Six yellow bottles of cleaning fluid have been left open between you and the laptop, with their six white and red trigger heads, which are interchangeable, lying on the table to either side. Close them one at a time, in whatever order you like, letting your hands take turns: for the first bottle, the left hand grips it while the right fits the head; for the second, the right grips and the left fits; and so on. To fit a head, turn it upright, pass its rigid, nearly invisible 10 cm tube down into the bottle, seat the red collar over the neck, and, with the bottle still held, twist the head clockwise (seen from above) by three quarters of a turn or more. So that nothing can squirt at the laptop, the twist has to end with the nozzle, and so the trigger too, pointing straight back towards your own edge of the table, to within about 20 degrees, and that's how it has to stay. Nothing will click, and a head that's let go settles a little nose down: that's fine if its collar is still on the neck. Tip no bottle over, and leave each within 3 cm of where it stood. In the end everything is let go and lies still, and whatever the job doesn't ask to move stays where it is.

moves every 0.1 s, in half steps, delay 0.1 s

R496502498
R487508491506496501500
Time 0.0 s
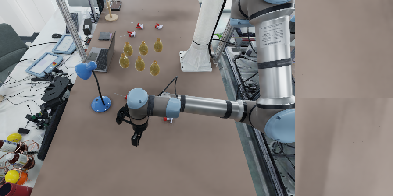C555 R517708736508600503484499599088 L488699329499600493535507594088

R470516481510490505500
R451524464517482511500
R429532442522474518500
R408540416524470526500
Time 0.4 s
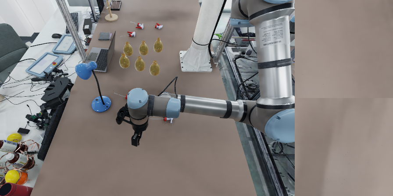C555 R514710735506600507481495598088 L488699329499600493535507594088

R393546385523466534500
R384550350520464542500
R381548310510462549500
R387544273501462556500
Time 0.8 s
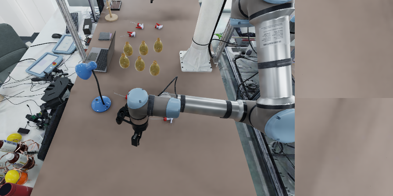C555 R502715722492598517469482593088 L488699329499600493535507594088

R417532313496470545500
R431526289484472546500
R449518268474476546500
R465510238462476548500
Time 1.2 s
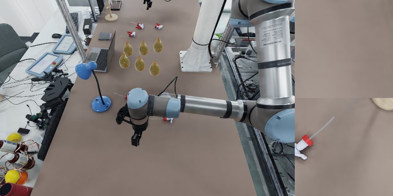C555 R490720698470594514461475589088 L488699329499600493535507594088

R477504287467482537500
R494494280459484536500
R511486282453486532500
R523478281449488531500
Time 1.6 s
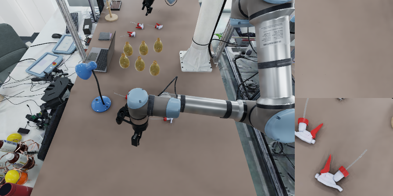C555 R486721671454589498457480588088 L488699329499600493535507594088

R532472294448490525500
R535472326451492518500
R531476371463496513500
R523482416475498508500
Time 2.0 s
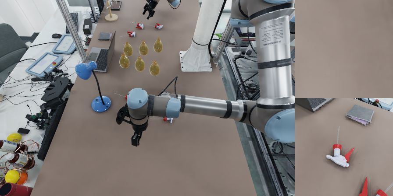C555 R489718646445580478455494589088 L488699329499600493535507594088

R514488451484498505500
R508494473492500503500
R505496488
R501498494
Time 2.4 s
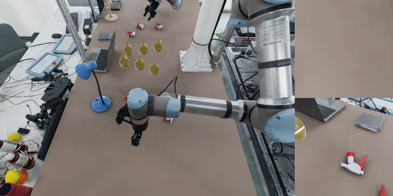C555 R491716639443577471454500589088 L488699329499600493535507594088

R502498496
hold
R500500500500500500461 L500500500500500500461
R500500502500500500461 L500500500500500500461
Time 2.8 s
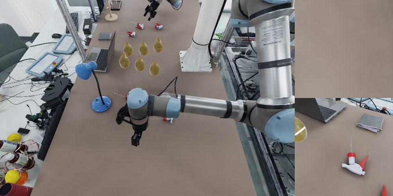C555 R491716638443576471455500589088 L488699329499600493535507594088

R500500502500500500461 L500500500500500500461
hold
R500500502500500500470 L500500500500500500475
R500500502500500500485 L500500500500500500491
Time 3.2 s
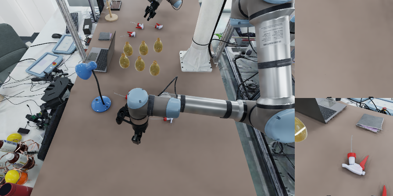C555 R492716638442576470455500589057 L488699329499600493535507594054

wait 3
L500502502500502500500
L503508506498512498500
L507518513496524498500
L512528525494542497500
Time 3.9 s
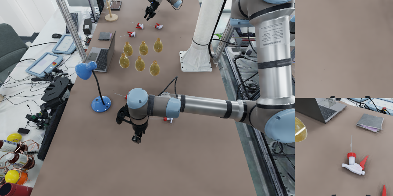C555 R492716638443576470455500589049 L488700329499600492536507593049

L517538537492560495500
L524548546489576493500
L529558558489592491500
L536564567487606491500
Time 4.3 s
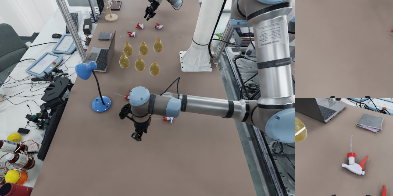C555 R492716638443576470455500589049 L490704332499599489556509582049

L543568575487620489500
L548570584489630489500
L554568592489638487500
L559566599491644487500
